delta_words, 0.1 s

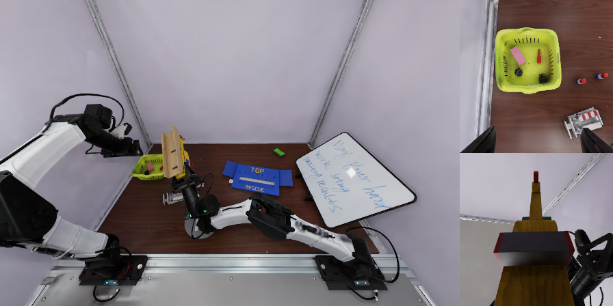R -194 428 444, -38 -57 73, -89 45 -11, 44. L -419 410 511, 4 85 53, 100 -5 0, 78. Camera 651, 0 63 78, 100 1 0

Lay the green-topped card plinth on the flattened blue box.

R tipaway 0 close 44 L right 34 up 48 near 35 tipaway 4 ccw 11 tipright 5 open 13
